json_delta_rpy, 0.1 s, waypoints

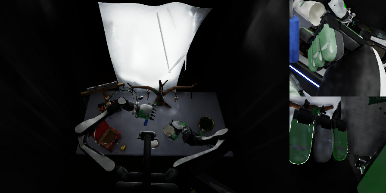R 320 -172 77, -11 85 -52, -99 -6 11, 67, tips 37 118 70, 41 24 77, 23 75 5, 37 73 -8, 46 76 -27. L 381 4 216, -10 -15 -98, -29 -94 17, 20, tips 22 -94 80, 22 -47 82, 17 -74 18, 35 -74 8, 51 -73 -3. Camera -157 2 1291, 56 2 -83, 4 -100 0

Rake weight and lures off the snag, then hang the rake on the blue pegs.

{"right": {"position": {"x": 37.9, "y": 11.0, "z": 11.9}, "rotation": {"roll": 2.0, "pitch": -1.8, "yaw": -5.6}, "grip": 0.26, "thumb": {"thumb_x": 0.1, "thumb_y": 0.0, "thumb_z": -0.1}, "index": {"index_x": 0.0, "index_y": -0.1, "index_z": 0.0}}, "left": {"position": {"x": 9.7, "y": -10.2, "z": 37.2}, "rotation": {"roll": 3.8, "pitch": -1.2, "yaw": -0.2}, "grip": 0.00, "thumb": {"thumb_x": 0.0, "thumb_y": -0.1, "thumb_z": 0.0}}}
